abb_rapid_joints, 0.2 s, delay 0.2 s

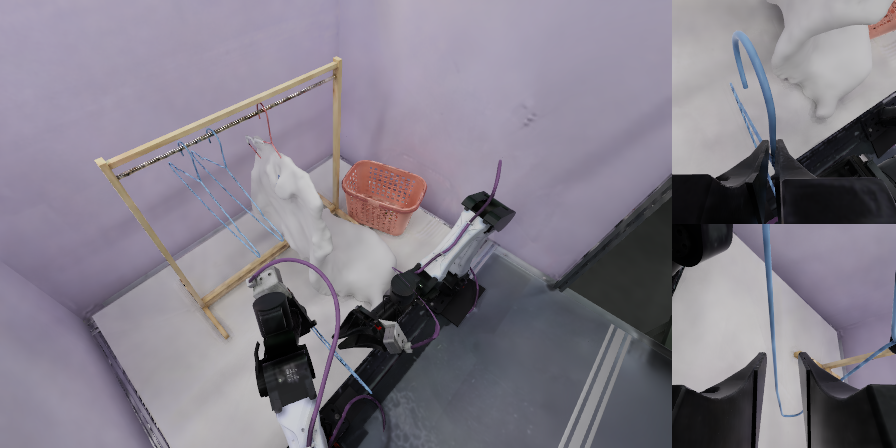R joints 82 80 38 36 -2 -53, 81 123 211, 10 99 -11, 62 2 79, 26. L joints -26 47 66 -53 15 -20, 182 157 290, 61 -57 -55, -41 -82 41, 6. Camera -105 333 990, 44 -46 -77, -72 -70 0
T_ROB_R: MoveAbsJ [81.7,80.0,37.7,35.9,-1.8,-52.7], vmax, fine, tool0;
T_ROB_R: g_MoveTo 26.1;
T_ROB_L: MoveAbsJ [-26.1,46.8,66.1,-53.3,14.7,-20.0], vmax, fine, tool0;
T_ROB_L: g_MoveTo 5.9;

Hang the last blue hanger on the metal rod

T_ROB_R: MoveAbsJ [81.1,64.3,28.6,27.8,-2.3,-52.6], vmax, fine, tool0;
T_ROB_L: MoveAbsJ [-21.7,44.0,61.5,-45.1,14.8,-16.4], vmax, fine, tool0;
T_ROB_L: g_MoveTo 0.0;
